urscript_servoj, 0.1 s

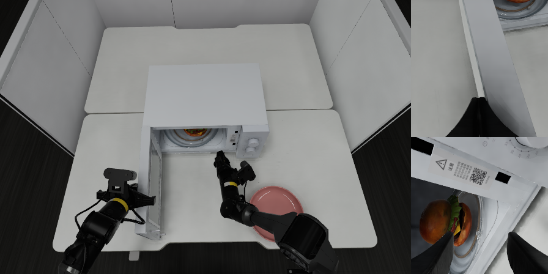R joints 50 116 -58 64 -48 34, 420 -42 127, 93 9 -36, -30 -37 -88, 50. L joints -20 56 -46 14 40 -18, 282 241 248, 62 -9 -78, -14 -99 0, 0. Camera 58 17 995, 46 1 -89, -2 -100 -2
servoj([0.8780, 2.0327, -1.0098, 1.1117, -0.8402, 0.5970]) # right
rq_move(128) # right
servoj([-0.3433, 0.9808, -0.8014, 0.2482, 0.7022, -0.3200]) # left
rq_move(255) # left

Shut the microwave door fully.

servoj([0.8291, 1.9292, -0.8725, 1.0171, -0.9132, 0.5416]) # right
rq_move(112) # right
servoj([-0.5770, 0.9866, -0.7896, 0.4628, 0.7408, -0.6172]) # left
